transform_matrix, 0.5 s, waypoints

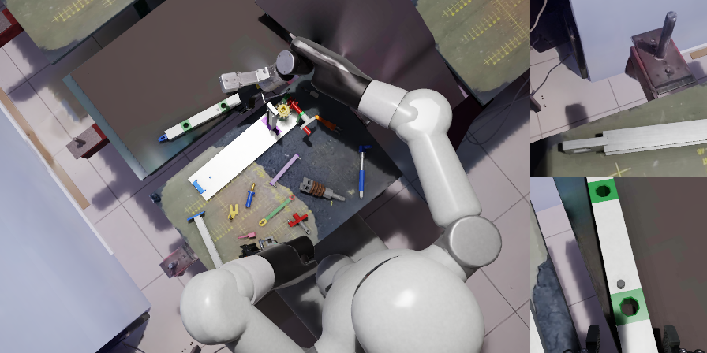R 634 -69 47, 28 62 -73, 92 -40 1, 50. L 256 198 12, 19 50 -84, 94 -35 0, 24. Camera 329 67 1302, 6 -5 -100, -63 -77 0
right matrix: 0.287 0.917 0.277 0.634 0.674 -0.399 0.621 -0.069 0.680 0.009 -0.733 0.047; gripper: 0.050
left matrix: 0.290 0.938 0.188 0.256 0.791 -0.345 0.505 0.198 0.539 0.003 -0.843 0.012; gripper: 0.024

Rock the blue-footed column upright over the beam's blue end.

right matrix: 0.288 0.917 0.275 0.644 0.675 -0.398 0.621 -0.041 0.679 0.007 -0.734 0.022
left matrix: 0.289 0.939 0.188 0.256 0.791 -0.345 0.505 0.198 0.539 0.002 -0.843 0.011; gripper: 0.023
